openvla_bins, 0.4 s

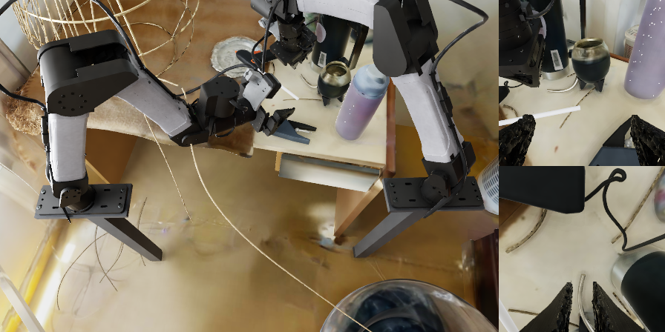R 124 -277 909, 20 26 95, 78 -62 1, 21. L 71 -162 810, 81 -36 46, 54 78 -33, 90. Camera 748, -2 -44 -90

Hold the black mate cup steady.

128 120 135 129 133 134 60 165 108 129 125 129 118 245
